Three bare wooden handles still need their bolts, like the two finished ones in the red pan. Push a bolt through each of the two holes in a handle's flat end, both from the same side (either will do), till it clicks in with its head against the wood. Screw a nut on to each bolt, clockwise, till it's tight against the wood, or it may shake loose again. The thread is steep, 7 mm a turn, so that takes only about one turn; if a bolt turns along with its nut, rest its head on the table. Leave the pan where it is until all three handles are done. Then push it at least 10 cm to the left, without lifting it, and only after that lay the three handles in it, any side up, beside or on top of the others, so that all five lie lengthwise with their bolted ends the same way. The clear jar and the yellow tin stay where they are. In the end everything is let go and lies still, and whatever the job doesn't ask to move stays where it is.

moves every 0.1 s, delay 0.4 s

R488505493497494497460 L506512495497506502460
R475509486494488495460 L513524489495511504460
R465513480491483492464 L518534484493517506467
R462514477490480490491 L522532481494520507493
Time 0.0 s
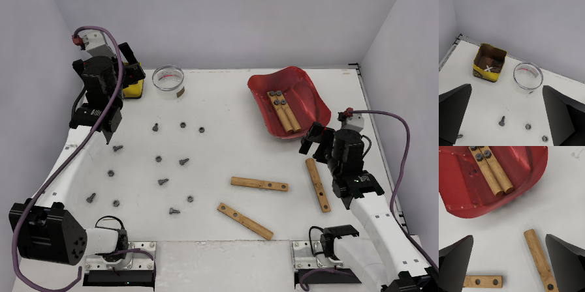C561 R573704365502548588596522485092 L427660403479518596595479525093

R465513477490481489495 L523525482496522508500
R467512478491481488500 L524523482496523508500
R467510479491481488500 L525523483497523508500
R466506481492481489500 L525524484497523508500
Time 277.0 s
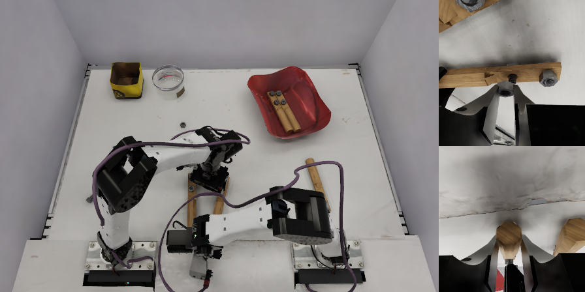C561 R494744314507596528402501522027 L497738339495600495541506591019

R501502496 L508512511504499497490
R501502496 L508515511504499497490
R501502496 L504518506504507497490
R501502497 L500520501504514497490
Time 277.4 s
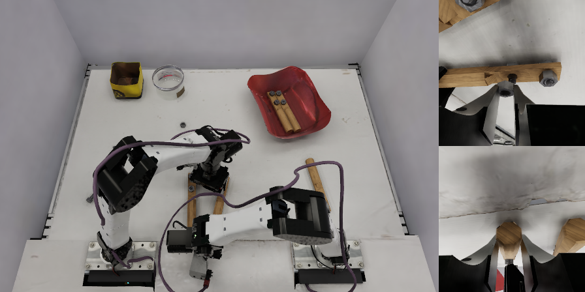C561 R494744314507596528402501522027 L497738339496600495541507591019

R501502497 L500521501504514498490
R501502496 L501521501503532499490
R501502496 L500521502503550500490
R501502497 L500521502502567501490
R501502497 L500521501502577501490
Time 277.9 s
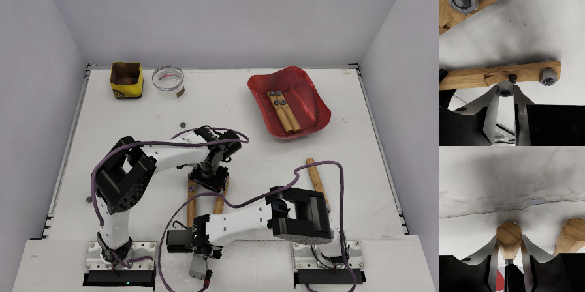C561 R494744314507596528402501522027 L497738339499600497548504588019

R501502496 L500521499502582502490
R501502496 L500522498501584502490
R501502496 L500522496501585502490
R501502496 L499522495501586503490
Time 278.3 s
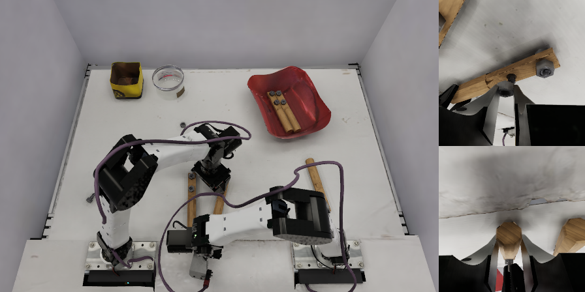C561 R494744314507596528402501522027 L497738340500600499583501555019

R501502497 L498523494501587503490
R501502497 L497523493500586504490
R501502496 L496524492499586505490
R501502496 L494524492499586506490
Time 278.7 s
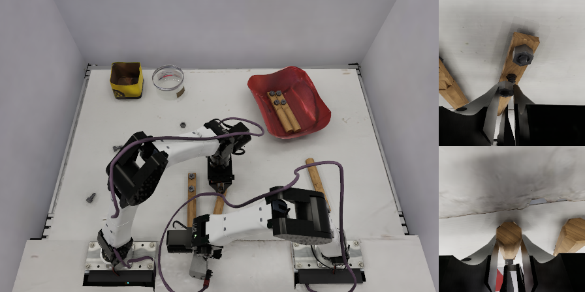C561 R494744314507596528402501522027 L498738342502600501598498482019

R501502496 L492525493499586507490
R501502497 L491525493499585507490
R501502497 L489526493498577507490
R501502496 L488526494498568507490
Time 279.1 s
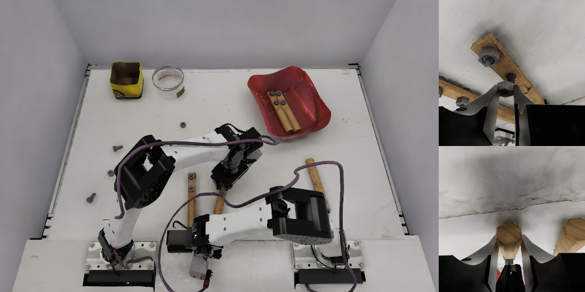C561 R494744314507596528402501522027 L500738342504600503556500417019

R501502496 L488526495497560508490
R501502496 L487527495497555508490
R501502496 L487527495497553508490
R501502497 L486527496497552507490
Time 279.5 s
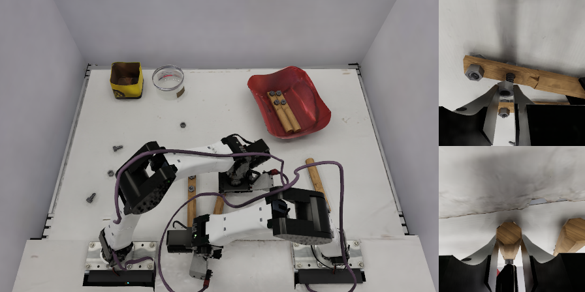C561 R494744314507596528402501522027 L502738340505600504484504401019

R501502496 L486528497497551507490
R501502496 L486528497498550507490
R501502496 L488521499498545508490
R501502497 L490514501498539508490
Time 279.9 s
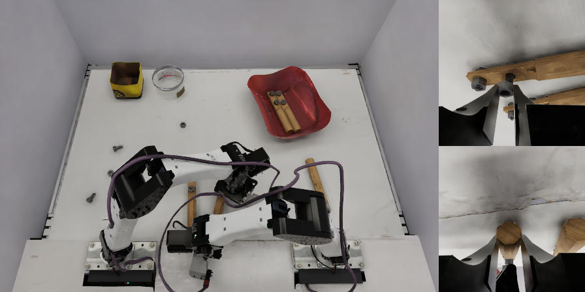C561 R494744314507596528402501522027 L502738339505600503438505422019

R501502496 L491514502498527507490
R501502496 L491515502498516506490
R501502496 L491515502498508505490
R501502497 L491515503499504504490
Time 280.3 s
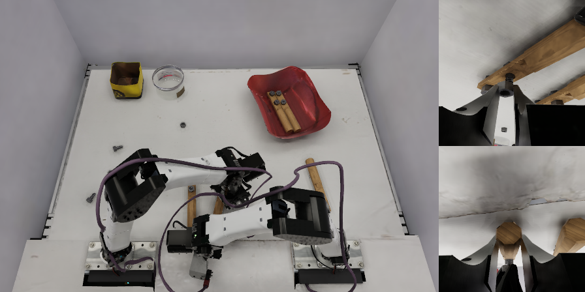C561 R494744314507596528402501522027 L502738338504600501411504455019

R501502496 L491515503499502504490
R501502496 L491515503499501504490
R501502496 L491515503499501504490
R501502497 L491515503499500504490
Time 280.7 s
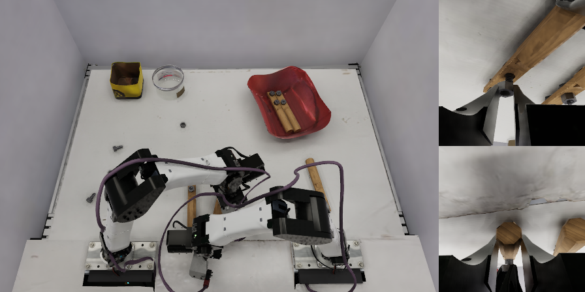C561 R494744314507596528402501522027 L501738338502600500406502467019

R501502496 L491506503499500504490
R501502496 L491497503499500503490
R501502496 L492489503499500503490
R501502497 L493480503499500503490
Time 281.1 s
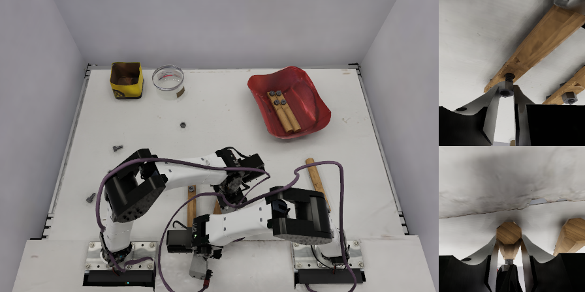C561 R494744314507596528402501522027 L501738338502600500405502468019

R501502497 L493480503499476503490
R501502496 L498481503500453501490
R501502496 L500487503501432500490
R501502496 L497492500500421501490
R501502496 L495492499500415501490
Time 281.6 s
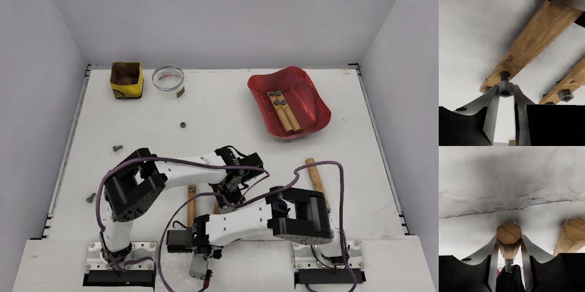C561 R494744314507596528402501522027 L500736338499600498406499466019

R501502496 L495490499501412500490
R501502496 L497488499501411500490
R501502497 L498488498501410500490
R501502497 L500489498501410500490
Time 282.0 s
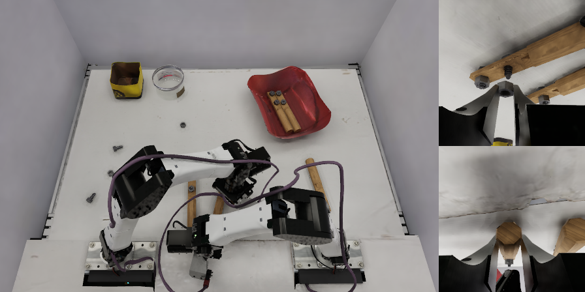C561 R494744314507596528402501522027 L501736339499600499444498417019

R501502496 L502490497501410500490
R501502496 L503490498501411500490
R501502496 L506490499502411500490
R501502496 L507490500502411499490
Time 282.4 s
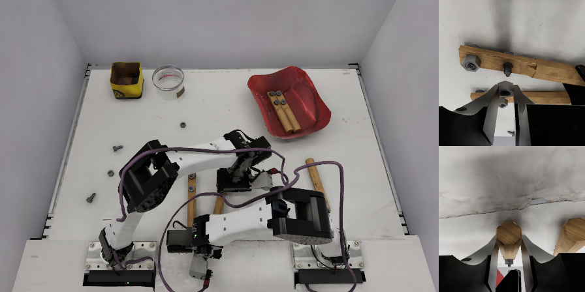C561 R494744314507596528402501522027 L499736340499600499522499402019

R501502496 L506490499502411499490
R501502496 L504490499502411499490
R501502497 L507485502504410498490
R501502497 L511482507506425496490
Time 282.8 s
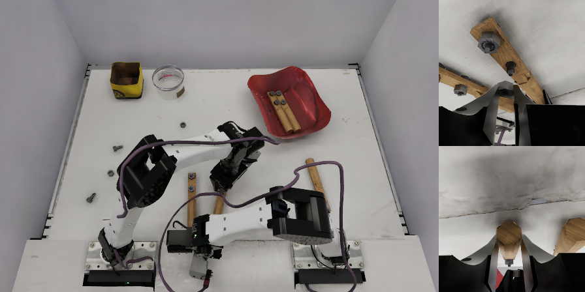C561 R494744314507596528402501522027 L499736340497600499586502449019

R501502496 L512483509507441496490
R501502496 L510487509506454496490
R501502496 L507490508505461496490
R501502496 L505491508504464496490
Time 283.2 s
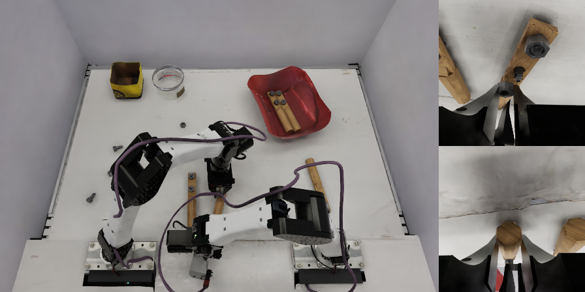C561 R494744314507596528402501522027 L496738337494600496596507526019

R501502496 L505489509505465496490
R501502497 L505488511505466496490
R501502497 L504490511505466496490
R501502496 L502491512506466497490
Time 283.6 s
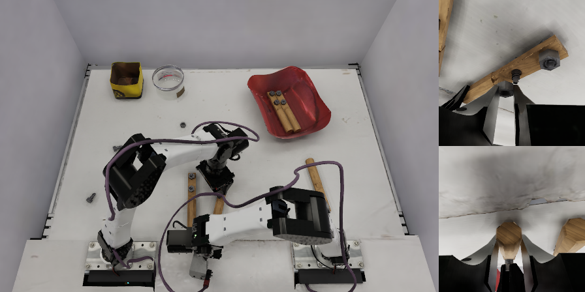C561 R494744314507596528402501522027 L497739337494600495580508560019

R501502496 L502492513506466498490
R501502496 L501492513506474498490
R501502497 L500492513506482499490
R501502496 L499492514507489499490
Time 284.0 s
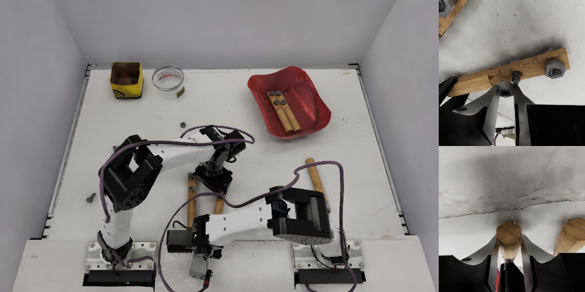C561 R494744314507596528402501522027 L498739337496600494560507580019

R501502496 L499492514507492500490
R501502496 L499492514507494500490
R501502497 L499492514507495500490
R501502496 L498492513507496500490
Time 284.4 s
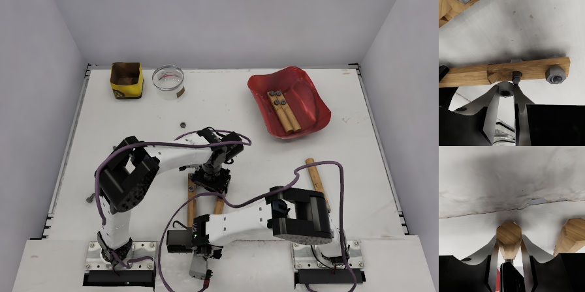C561 R494744314507596528402501522027 L498739337498600492545508589019

R501502496 L499492512507497499490
R501502496 L499493511506498499490
R501502496 L501495508504499499490
R501502496 L501499496
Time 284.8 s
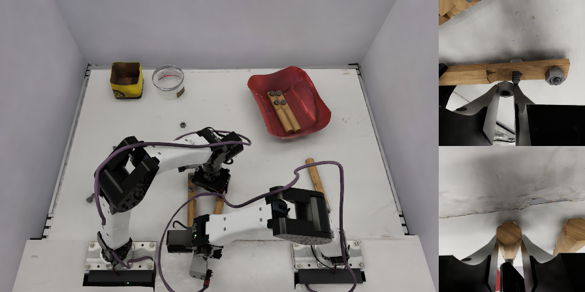C561 R494744314507596528402501521027 L498738337498600493541507591019

R501502496 L503501489495503499490
R501502496 L503501488495503499490
R501502495 L503501489495503499490
R501502495 L502501490495502500490
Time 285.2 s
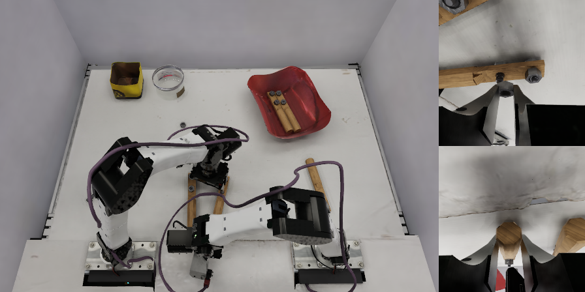C561 R494744314507596528402501521027 L497736343497600503538498593019

R501502496 L500501492496502500490
R501502496 L499502494497502501490
R501502496 L500502496
R501502496 L499502498
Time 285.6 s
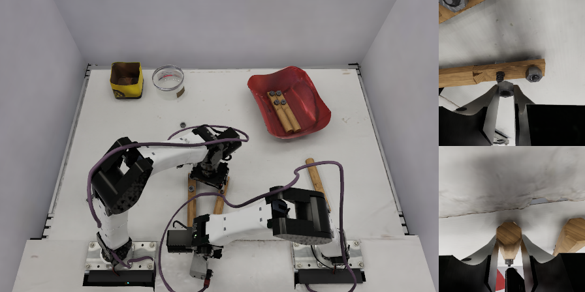C561 R494744314507596528402501521027 L498736342499600501538499593019

R501502496 L500502499
R501502495
R501502495 L500502501
R501502495 L501501502
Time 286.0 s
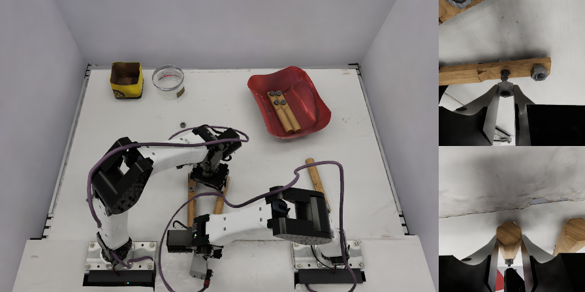C561 R494744314507596528402501521027 L498736341499600499539501592019

R501502496 L501500502
R501502496 L502499502
R501502496 L501499501
R501502496
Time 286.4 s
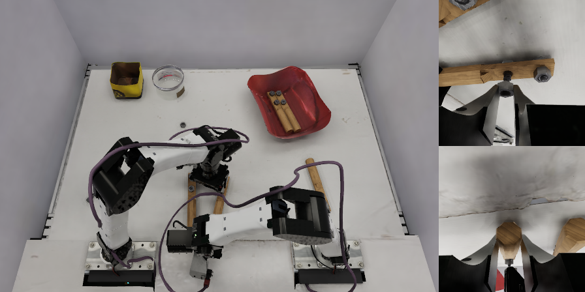C561 R494744314507596528402501521027 L497737340498600499539502592019

R501502496
R501502496
R501502495 L501501499
R501502495 L502503498
